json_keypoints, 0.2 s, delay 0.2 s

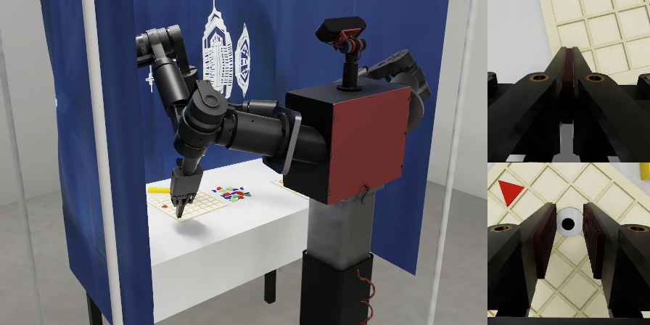R 617 116 33, 31 29 -91, 66 -75 -1, 22. L 489 194 22, 45 -10 -89, -22 -97 -1, 0. Camera -997 1147 850, 72 -60 -34, -64 -77 0
{"right": {"points": [579.4, 81.3, 141.4, 603.3, 131.4, 33.0, 630.9, 100.1, 32.7]}, "left": {"points": [434.5, 205.6, 128.8, 486.7, 184.3, 22.4, 491.1, 203.8, 22.6]}}

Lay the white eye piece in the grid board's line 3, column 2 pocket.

{"right": {"points": [569.6, 108.7, 140.0, 596.6, 162.6, 34.4, 623.6, 134.9, 34.3]}, "left": {"points": [433.8, 206.1, 127.5, 485.3, 185.0, 20.7, 489.8, 204.5, 20.9]}}
